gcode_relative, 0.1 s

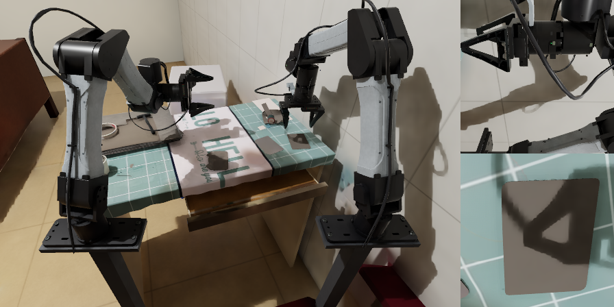R 379 -229 72, -1 -1 -100, 4 -100 1, 85. L 399 63 174, 1 -100 -1, 2 -1 100, 90. Camera -353 16 521, 79 -2 -62, -2 -100 1

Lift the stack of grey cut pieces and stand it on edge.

T1 G91 G1 X1.9 Y-1.5 Z-6.0 A0.1 B-0.3 C-0.2 S85.2
T2 G91 G1 X0.0 Y0.0 Z0.0 A0.0 B0.0 C0.0 S90.0
